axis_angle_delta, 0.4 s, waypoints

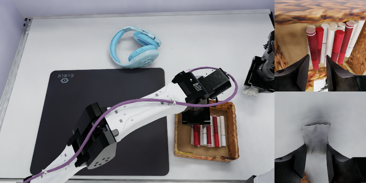R 366 -395 52, 34 -17 -93, -37 -93 4, 37. L 233 -183 46, 12 -27 -95, -7 -96 26, 31. Camera 10 -17 737, 44 5 -89, 2 -100 -4

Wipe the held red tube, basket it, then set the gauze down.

right position: 0.0 0.0 0.0; rotation: 0.91 -0.19 0.37 0.1; gripper: 0.0
left position: 0.0 0.1 0.2; rotation: 0.88 0.48 0.01 0.3; gripper: 3.1
